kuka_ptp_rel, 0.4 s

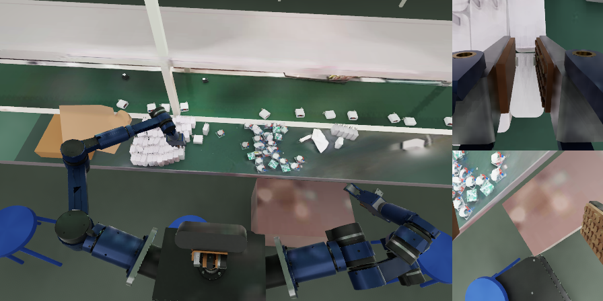R joints 98 -50 -153 -60 -145 -88, 237 -502 374, 56 1 -83, -52 -78 -36, 75. L joints 3 54 -71 96 -64 121, 585 252 76, 32 3 -95, 11 -99 1, 13. Camera -125 -29 1229, 52 2 -85, 7 -100 2

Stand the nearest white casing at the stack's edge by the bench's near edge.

L: PTP_REL {A1 -0.66, A2 0.56, A3 -0.12, A4 -0.16, A5 -0.46, A6 -0.18}
L: GRIP(0.0)
